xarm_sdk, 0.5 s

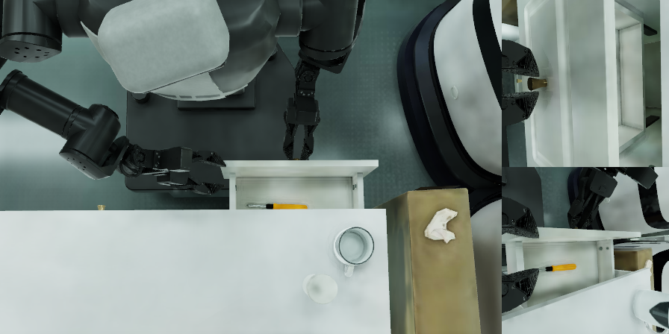R 197 35 10, 6 74 -67, 100 -8 0, 41. L 135 225 -131, 76 -8 -64, -9 -100 1, 19. Camera 393 103 1426, -15 0 -99, 1 100 0
right.set_servo_cartesian([197.0, 34.9, 9.6, -179.8, -48.1, 85.5])
right.set_gripper_position(381)
left.set_servo_cartesian([135.3, 224.8, -130.7, 179.3, -50.0, -4.9])
left.set_gripper_position(173)

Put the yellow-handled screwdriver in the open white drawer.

right.set_servo_cartesian([196.9, 34.7, 9.6, -179.8, -48.1, 85.5])
right.set_gripper_position(387)
left.set_servo_cartesian([170.5, 225.1, -130.7, 179.4, -50.2, -4.9])
left.set_gripper_position(0)
